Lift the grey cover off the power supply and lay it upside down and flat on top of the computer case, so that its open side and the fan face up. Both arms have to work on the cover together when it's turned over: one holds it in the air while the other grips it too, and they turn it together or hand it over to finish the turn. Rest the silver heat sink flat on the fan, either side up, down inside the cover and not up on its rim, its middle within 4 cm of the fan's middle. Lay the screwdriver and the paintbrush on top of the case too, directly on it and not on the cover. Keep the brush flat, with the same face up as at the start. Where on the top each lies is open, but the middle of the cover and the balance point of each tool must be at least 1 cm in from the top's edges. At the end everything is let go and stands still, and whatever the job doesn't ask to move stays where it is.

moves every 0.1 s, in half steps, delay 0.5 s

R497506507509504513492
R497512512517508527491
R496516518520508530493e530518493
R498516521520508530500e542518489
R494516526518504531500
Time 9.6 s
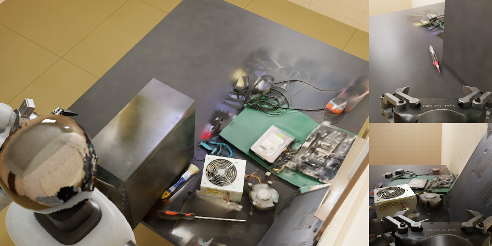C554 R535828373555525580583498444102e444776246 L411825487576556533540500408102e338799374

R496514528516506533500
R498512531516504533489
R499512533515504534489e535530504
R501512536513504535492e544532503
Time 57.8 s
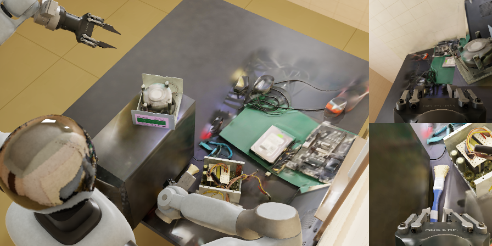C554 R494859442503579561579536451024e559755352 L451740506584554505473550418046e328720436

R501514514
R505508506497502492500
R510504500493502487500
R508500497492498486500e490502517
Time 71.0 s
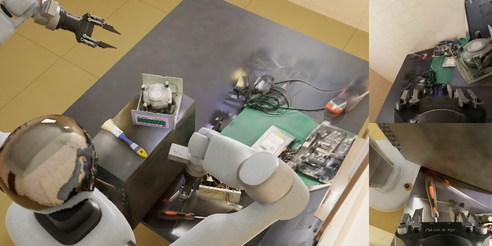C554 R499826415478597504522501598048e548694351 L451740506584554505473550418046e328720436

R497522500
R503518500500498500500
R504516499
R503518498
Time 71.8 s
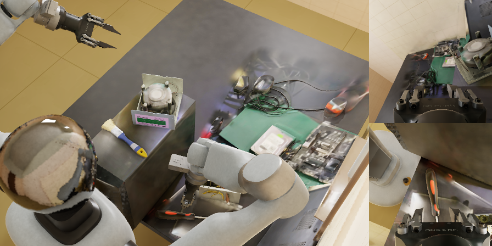C554 R501837414480598503519501598048e550702355 L451740506584554505473550418046e328720436

Re508510497
hold
hold
hold
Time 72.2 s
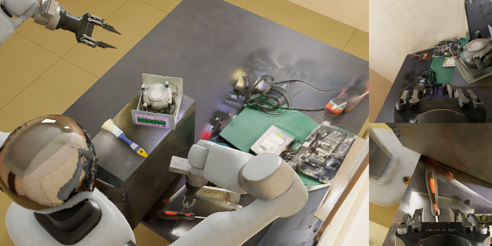C554 R502839414481598503518501598048e550703356 L451740506584554505473550418046e328720436

R484526502501494509500
R468552504503490518500
R464564499502490520500
R472568498502492516500e525582504
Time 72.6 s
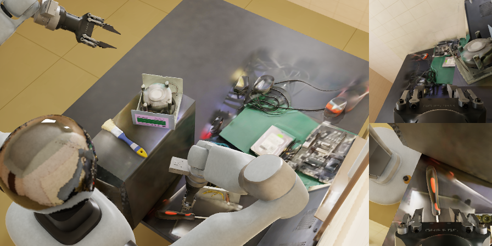C554 R502840413481598503518501598048e551706357 L451740506584554505473550418046e328720436

R477572499501494512500e522588504
R480548500500498507500
R488538501501500504500
R494540505
R493542497
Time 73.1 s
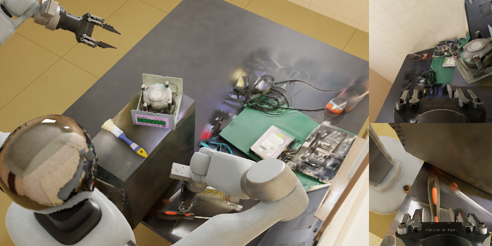C554 R496851414470595503510500599048e554715358 L451740506584554505473550418046e328720436

R496536498e506546498
R497530500e508544494
R496526501
R498514501500498500460
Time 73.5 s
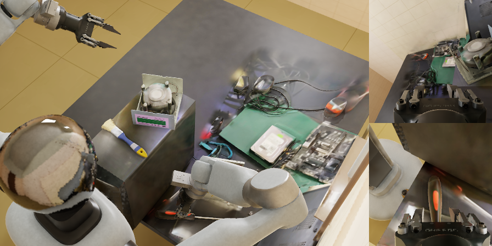C554 R493860415466594504509499600048e556726359 L451740506584554505473550418046e328720436

R498504501500498500460
R497500500500498500463
R499500498500500500475
R499500498500500500475
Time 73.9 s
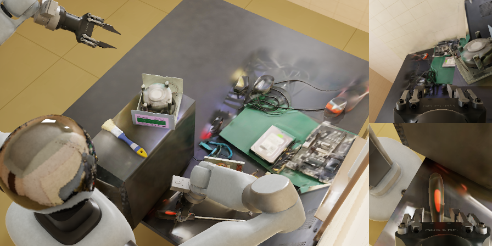C554 R492866414466594503509500600048e557733360 L451740506584554505473550418046e328720436

R499500498500500500475
R499484498
R500468500
R501450504500498497490e509480481
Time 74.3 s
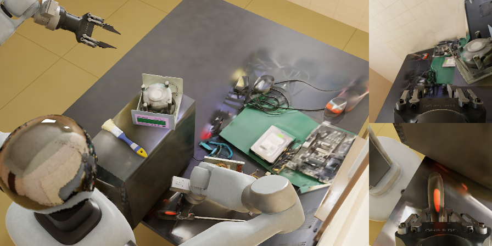C554 R492867414466594503509500600027e557733360 L451740506584554505473550418046e328720436

R497440507e508478480
R491426509501496492490
R493416510498494484490
R490444510500494490490
R492480506e499492498
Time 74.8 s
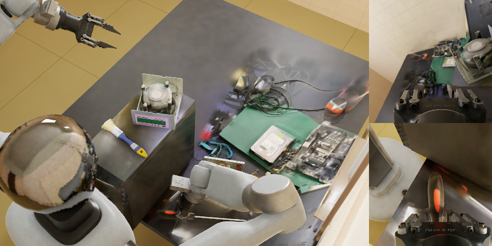C554 R493862414467594502508501600027e557730359 L451740506584554505473550418046e328720436

Re504508495
hold
hold
hold
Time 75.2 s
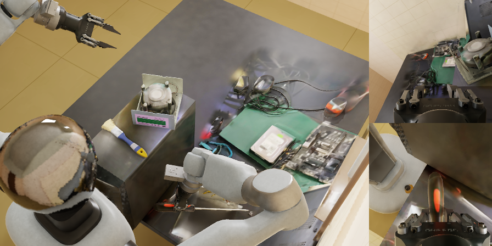C554 R491848416473596501506500600027e557724358 L451740506584554505473550418046e328720436

hold
R500454497500500497490
R504408495501500494490
R505380496501498492490
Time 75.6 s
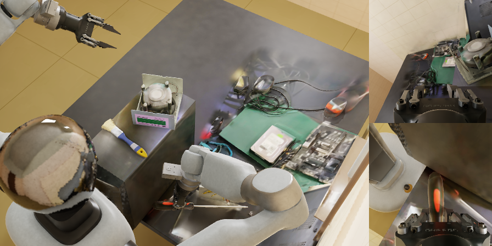C554 R491848415473596501506500600027e556720357 L451740506584554505473550418046e328720436

R506382491500496490490
R506384488502496489490
R506384488503496490490
R502386486503494490490
R501386487503494490490
R496384488503494493490
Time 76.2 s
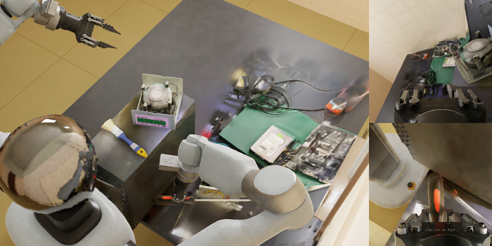C554 R492828412478598499505502600027e555709352 L451740506584554505473550418046e328720436

R495384489502496496490e464426450
R484386495504496499490e462430454
R480388500504496499490
R462392505503498508490
